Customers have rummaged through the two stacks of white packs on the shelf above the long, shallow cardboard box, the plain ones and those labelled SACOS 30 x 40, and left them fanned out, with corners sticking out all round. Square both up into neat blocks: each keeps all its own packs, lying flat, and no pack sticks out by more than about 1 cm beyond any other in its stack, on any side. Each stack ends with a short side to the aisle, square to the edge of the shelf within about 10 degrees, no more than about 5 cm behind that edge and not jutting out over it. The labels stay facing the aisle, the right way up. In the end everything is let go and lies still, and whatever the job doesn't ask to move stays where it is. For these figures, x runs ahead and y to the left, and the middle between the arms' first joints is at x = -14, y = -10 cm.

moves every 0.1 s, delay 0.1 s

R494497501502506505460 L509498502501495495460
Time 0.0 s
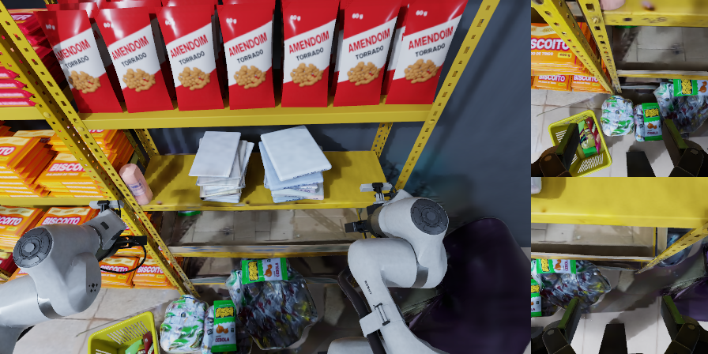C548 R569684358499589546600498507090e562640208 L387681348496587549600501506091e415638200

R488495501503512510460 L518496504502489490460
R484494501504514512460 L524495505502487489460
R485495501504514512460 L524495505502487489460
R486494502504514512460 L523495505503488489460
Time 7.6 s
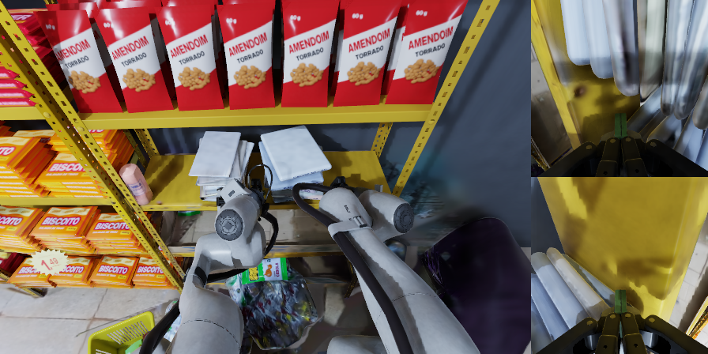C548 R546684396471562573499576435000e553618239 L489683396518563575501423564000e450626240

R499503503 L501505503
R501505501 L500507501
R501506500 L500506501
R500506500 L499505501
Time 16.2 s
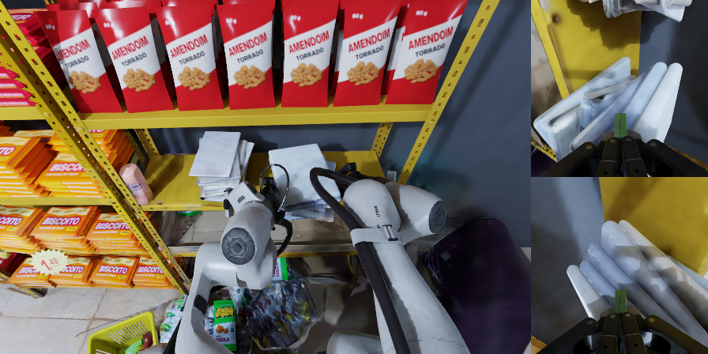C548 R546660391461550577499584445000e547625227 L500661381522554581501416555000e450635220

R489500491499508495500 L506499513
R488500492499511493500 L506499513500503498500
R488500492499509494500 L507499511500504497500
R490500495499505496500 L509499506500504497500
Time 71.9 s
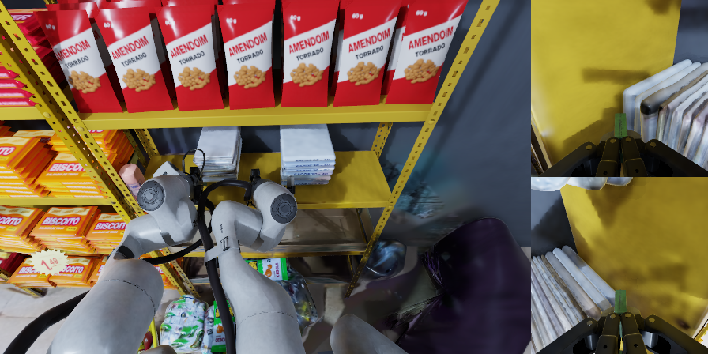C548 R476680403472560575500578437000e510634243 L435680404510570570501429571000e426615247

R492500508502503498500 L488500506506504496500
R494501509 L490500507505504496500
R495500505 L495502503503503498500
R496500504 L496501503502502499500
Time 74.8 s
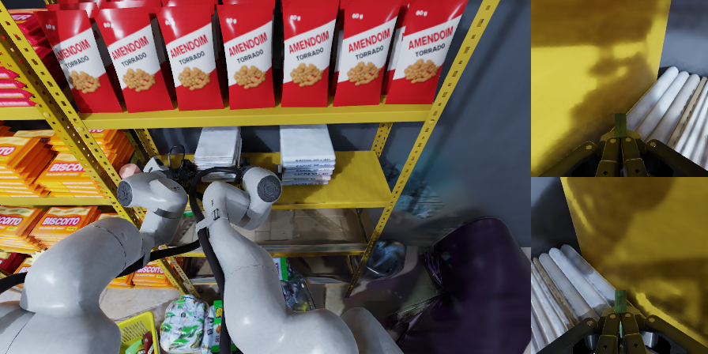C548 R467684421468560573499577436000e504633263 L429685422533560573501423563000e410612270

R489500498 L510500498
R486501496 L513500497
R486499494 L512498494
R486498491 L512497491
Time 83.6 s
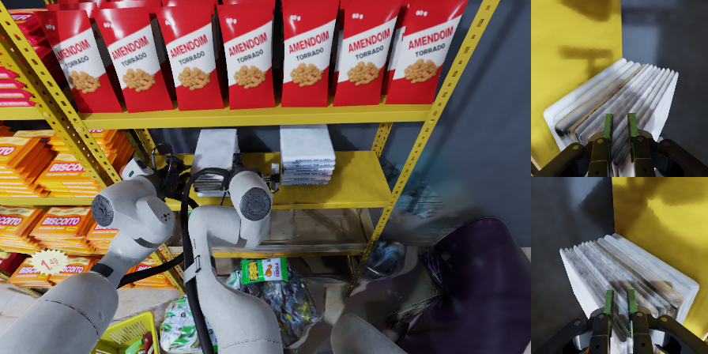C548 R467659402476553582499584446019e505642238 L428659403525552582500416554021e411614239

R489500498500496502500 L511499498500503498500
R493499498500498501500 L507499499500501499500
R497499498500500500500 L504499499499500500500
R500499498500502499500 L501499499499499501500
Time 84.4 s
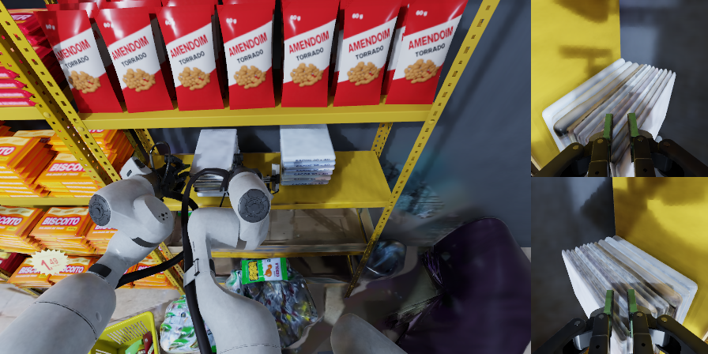C548 R468658402478553582499584446019e504643237 L427658403524552582500416554021e411614238

R502500500
hold
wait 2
R500510489 L499509489
R500520477 L497517479
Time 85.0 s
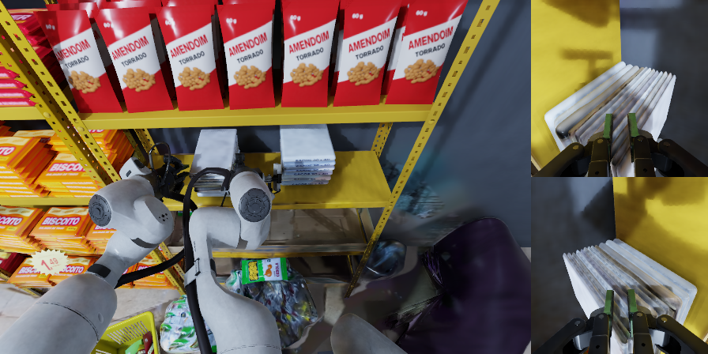C548 R469658401479553582499584446019e504644236 L426659402523553582501416554021e411615237

R500525469500501500500 L497522472
R500514480 L499512482
R508512485500501500484 L502512484500500500493
R515515484500500500484 L505516481500500500493
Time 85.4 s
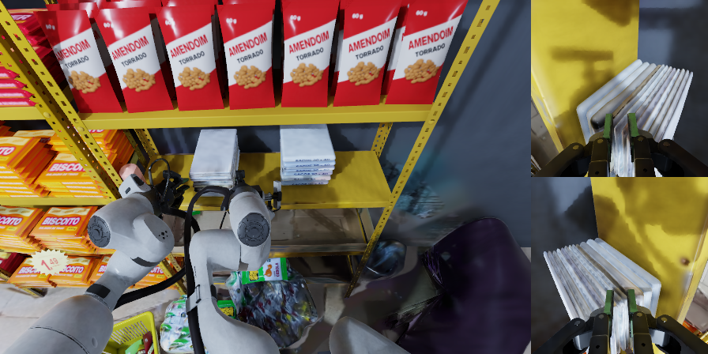C548 R469666392480553582499584446017e507649227 L426666393523553582501416554020e409617230

R515517479500499500487 L506519477500500500495
R520509484500499501494 L517510485500500500487
R531504496 L527504496500500500487
R540504502 L534504499499499500490
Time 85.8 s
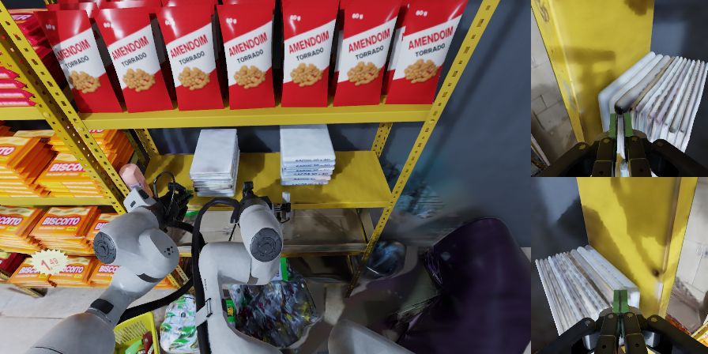C548 R478671386480554582499584445001e511650221 L431671387523553581501416555006e409619225

R520504499 L518504499
R518503497 L518502500
R526503498 L524503500500499501500
R540505499499500500500 L536505500
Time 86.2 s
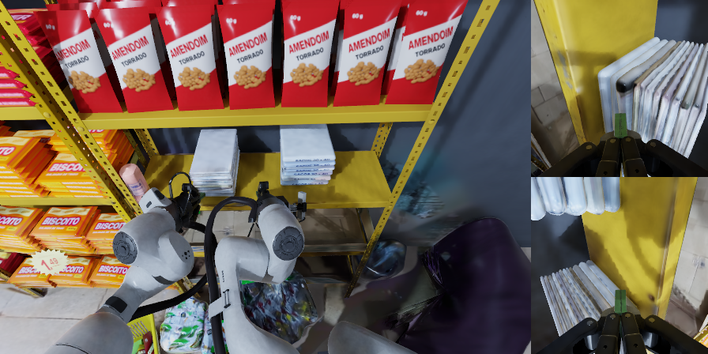C548 R489672386480554582499583445000e515646221 L441672386522554581501417555000e413619227

R521503499 L519503502
R518503499 L518502502499499500500
R526504499 L525504500
R539505499499500500500 L536506499
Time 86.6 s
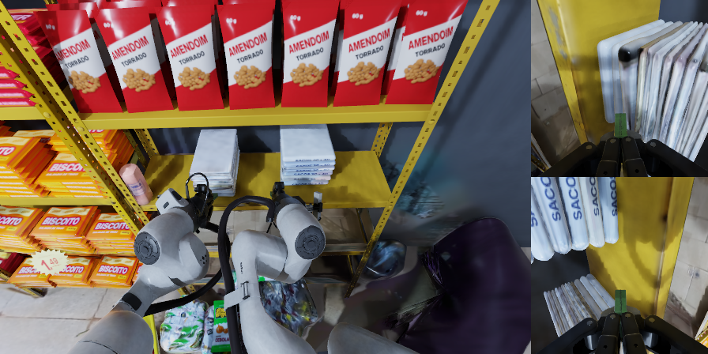C548 R498673386480555581499583444000e518644220 L449673386521554581501417556000e418618228

R521503498 L520503502
R519502499e512490501 L518503502499499501500e518503502
R527504499e512490502 L525503501e522505501
R539506499 L535505500
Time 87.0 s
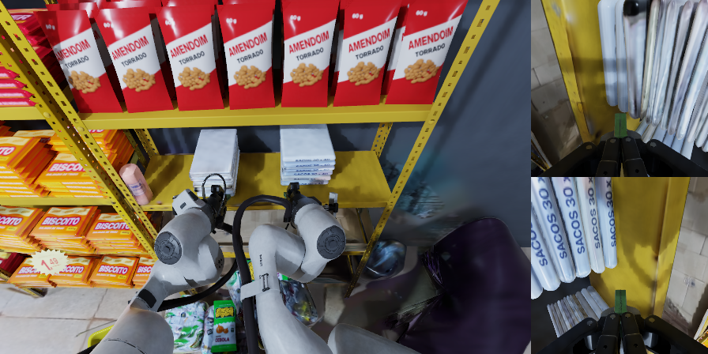C548 R509675386480555581499582443000e521642220 L460675386521555581501417556000e424619230

R521503500499499500500 L520502500
R519502500 L519503501499499500500
R526504499 L526503501
R540505499499500500500 L536504500499499501500
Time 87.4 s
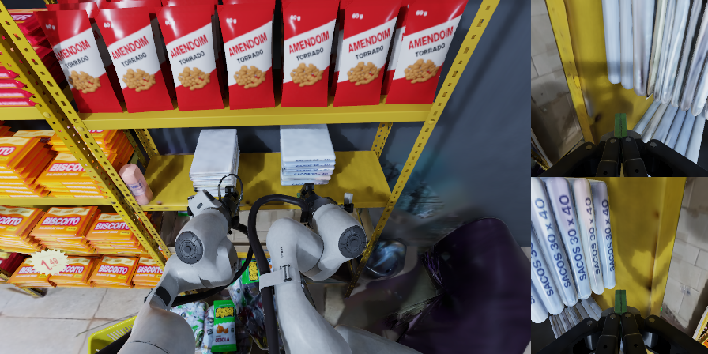C548 R523677386481556580499582443000e525638221 L472677386520556580501418557000e432621230

R522503500 L519502500
R520502501 L518502500
R527504500 L525503499499499500500
R539505499499500500500 L536505499
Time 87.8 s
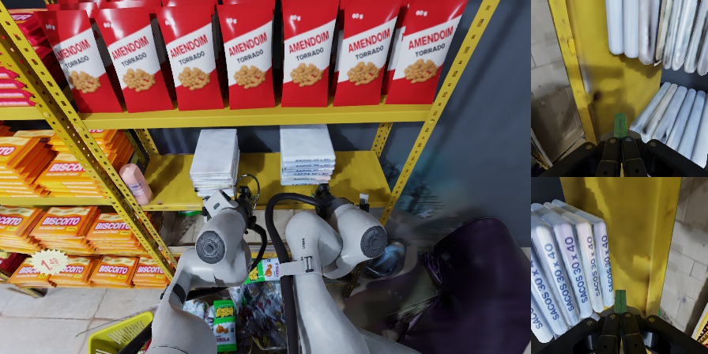C548 R532678386480557580499581442000e526636222 L480678386519557580501418558000e439624230

R522503500 L521502501
R519502509 L516502511
R522503515 L518502519499500500500
R529504518 L523502522
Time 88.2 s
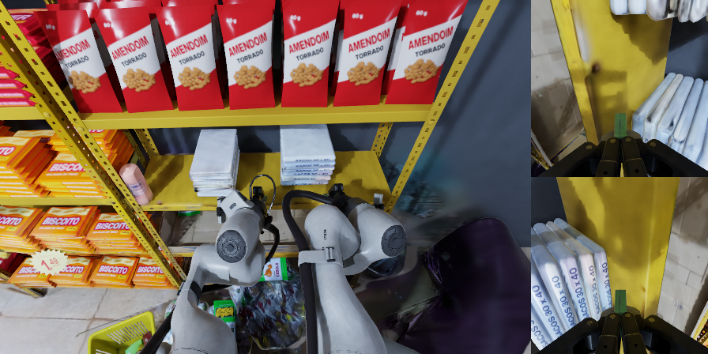C548 R545679387480558579499581441000e528633226 L492680388518558580501419559000e446627232

R519501520 L516500520
R507499518 L510501515
R505500517500500500500 L508500515
R507501515 L507499513
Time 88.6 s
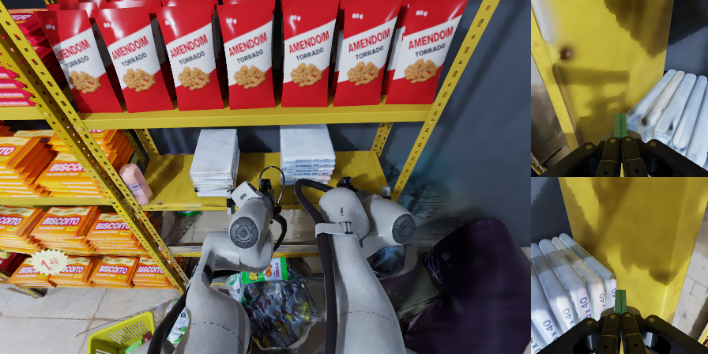C548 R551680395480558579499581441000e531625235 L497681396517558579501419559000e451627240

R506500512 L506499510
R504500510 L505499507
R503501508 L505499507
R504501509 L504499507500500500500
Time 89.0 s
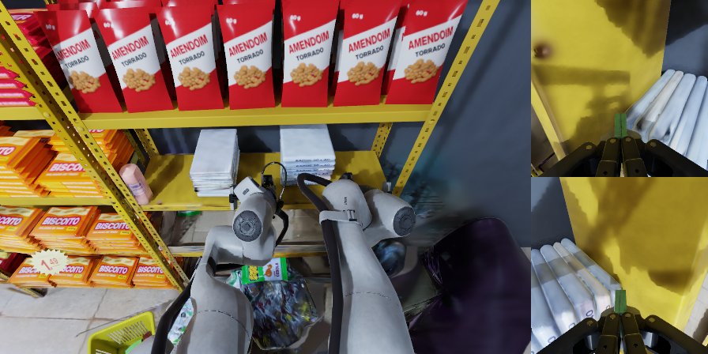C548 R553680399480558579499580441000e532622241 L498681400517558579501419559000e453627244

R504501509 L505499507
R504501509 L504499507
R502500506 L503499504
R501500503 L502499502
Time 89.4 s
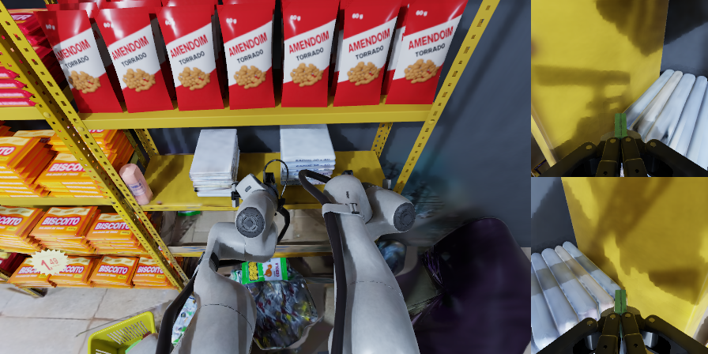C548 R554681401480558579499580441000e533620244 L499681402517558580501419559000e454627246

hold
hold
hold
hold
hold
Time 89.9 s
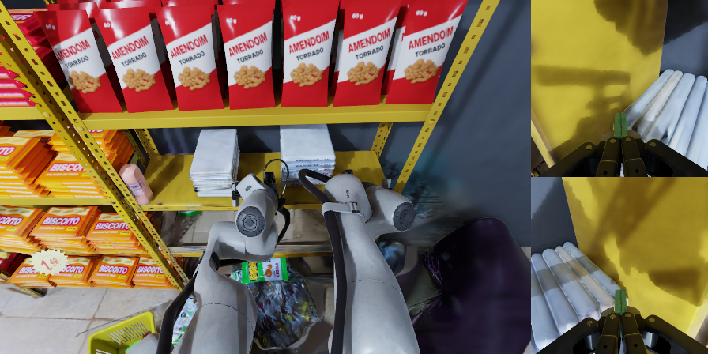C548 R554681402480558579499581441000e534620245 L500681402517558580501419559000e454627247

hold
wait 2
R499503515 L503503514
R499506529499500500500 L505506529499500500500
R499508540 L507506540
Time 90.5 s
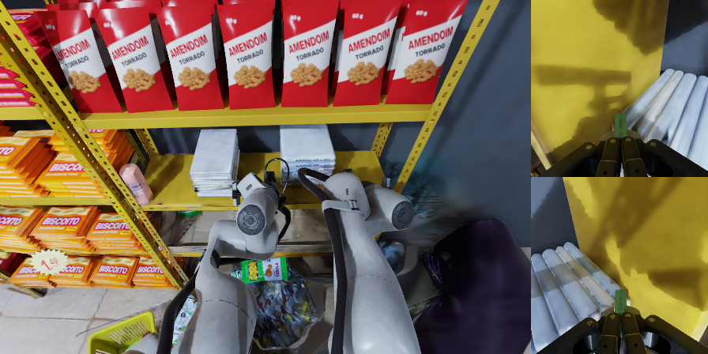C548 R554681405480558579499581441000e535619248 L500682405517559579501420559000e454627249

R501504527 L506503528
R496503508498496503500 L509506509498505496500
R492505495496492507500 L509509500497510492500
R493504495497493505500 L506504500498508494500
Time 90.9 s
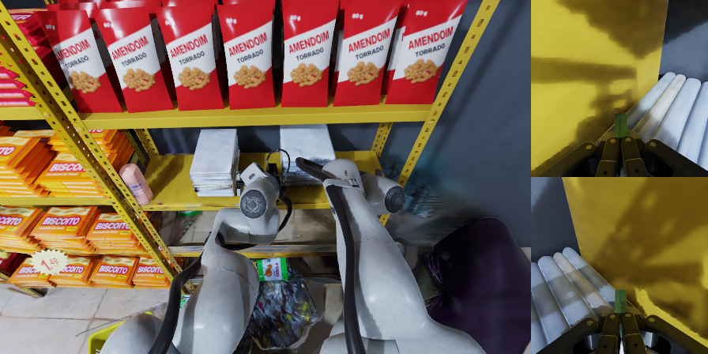C548 R552684414475559577499579439000e539614259 L503684414522560577501421561000e454626261

R494501498 L504500501500503498500
R488500500 L514501494
R486500500 L516501492
R485498496 L512499490
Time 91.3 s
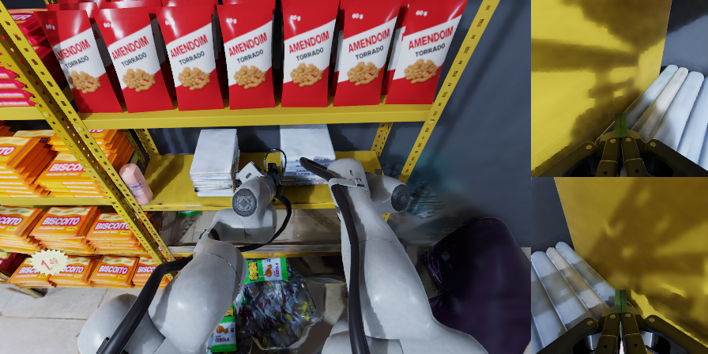C548 R551685413472560575499578438000e540614259 L504684415527559576500421561000e447622266

R485497494 L512498487
R486496488 L512497483
R485496485499498502500 L512497481
R486497483499497502500 L513497479
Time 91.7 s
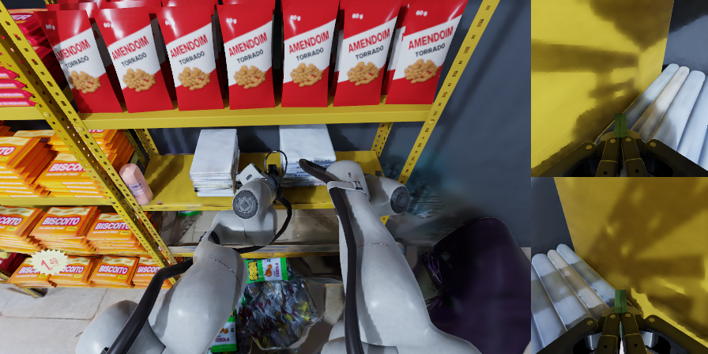C548 R552684411473560575499578438000e539615257 L504684412527560576500421562000e448622263

R486497484500497502500 L513498478
R485497485500497502500 L513498479
R485498484500497502500 L512498480
R485498484500497502500 L512498480
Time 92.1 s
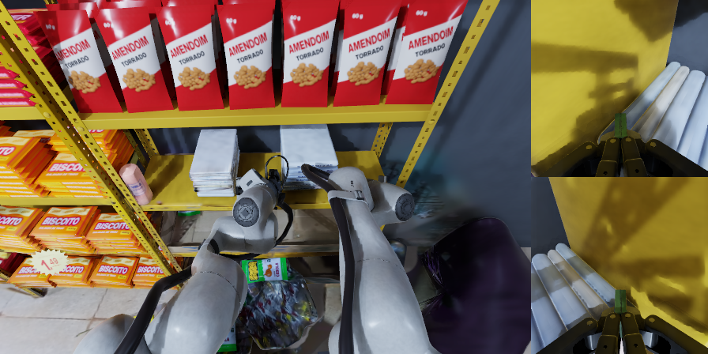C548 R552684405473560575499578437000e536617251 L505684406527560576500421562000e448622258

R485498485499497502500 L513498479
R485498490 L513498484
R489498495500498501500 L508498492500501500500
R492498498501499501500 L505499497501500500500
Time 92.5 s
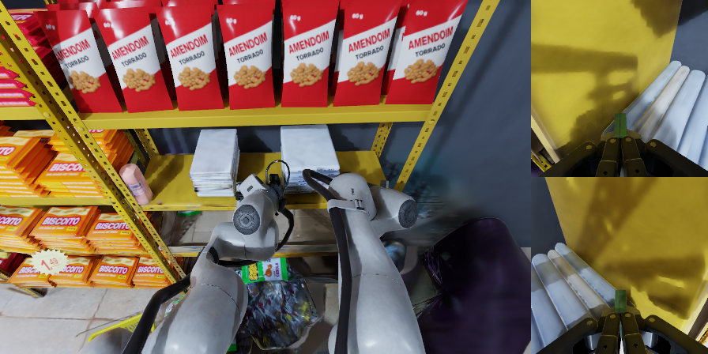C548 R553684401474560575499578437000e534619246 L505684402526559576500421562000e448622253

R495498498501500500500 L502499498501500501500
R498498498 L499499499501499501500
R501498498501501499500 L497499500501498501500
R503498499 L494499501502498501500
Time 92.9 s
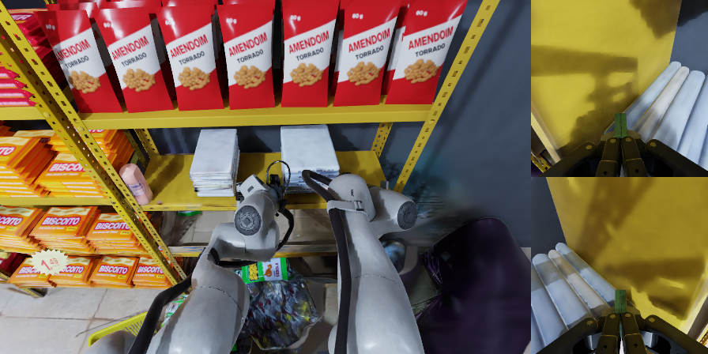C548 R553684401474560576499578438000e534619246 L505684402525559577501421561000e449623252

R504499499501501499500e503500497 L494501501
R502501498 L496501501
hold
hold
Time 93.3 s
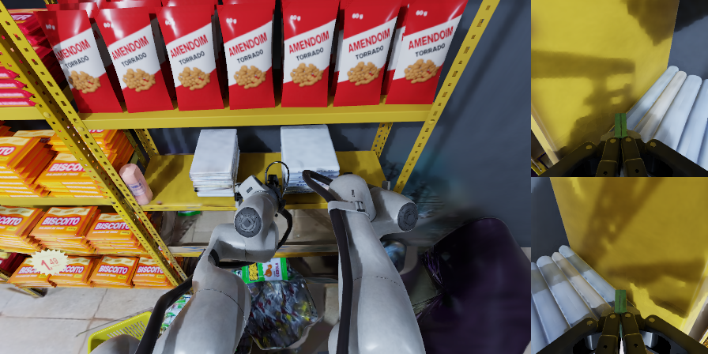C548 R554684401476559577499579439000e535619246 L503684402523558578501420560000e450623252

hold
hold
R501499513499497502500 L501499511499503498500
R503499528499495504500 L503499522498507495500
R503501528498493506500 L504500523496509493500
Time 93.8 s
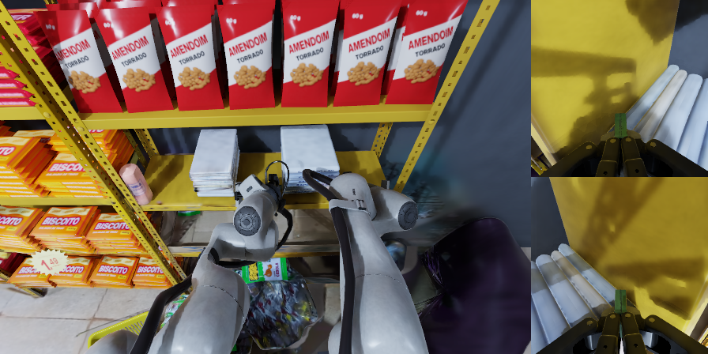C548 R553683403473559576499579438000e536618248 L504684404526559577501421561000e447622255

R500504516497494505500 L504502514496508493500
R492501501498496502500 L509504500498504497500
R490498499 L510503497
R489499499 L511500495
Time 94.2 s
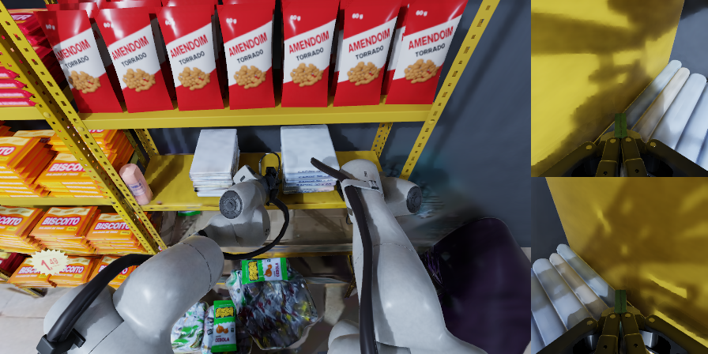C548 R553685410465560572499577436000e542614257 L505684409538559571500423564000e434616270

R487500499 L514499494
R487499496 L513497491
R486498494 L513496489
R486498489 L512496485
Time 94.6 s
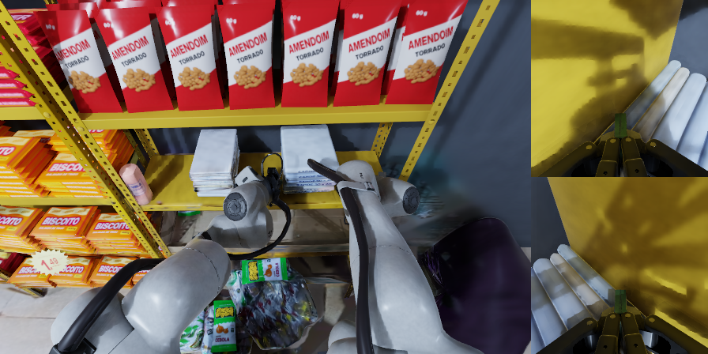C548 R553684409467560573499577436000e541615256 L506685408535559572500423563000e438617267

R485498487499498502500 L511496484
R484498486499498502500 L511497483
R484498487499498502500 L511497483
R488498492500498502500 L507497489500501500500
